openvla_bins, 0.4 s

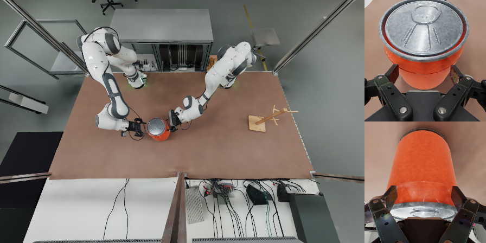R -306 58 911, 58 17 80, -18 -93 33, 84. L -132 34 924, -74 34 57, -18 -93 33, 84. Camera 1067, -1 -34 -94

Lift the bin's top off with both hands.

128 128 128 128 128 128 254 127 128 128 128 128 128 255
